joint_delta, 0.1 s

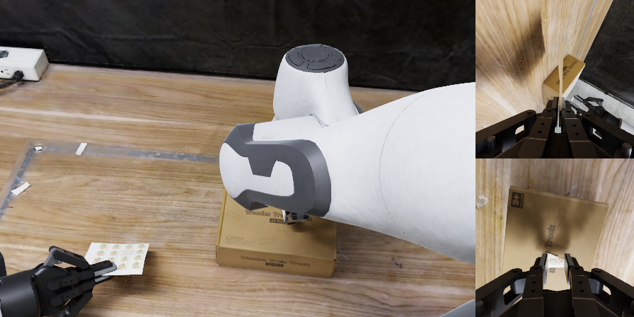R joints 24 25 -5 -113 2 138 53, 586 -54 115, 1 -1 -100, -99 -15 -1, 21. L joints 26 20 0 -149 -97 109 4, 452 237 94, 57 -76 -30, 55 8 83, 2. Camera 126 -1 804, 63 5 -77, 10 -100 1

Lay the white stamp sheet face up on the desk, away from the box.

R494508502507505500492479 L522508525523557481465498
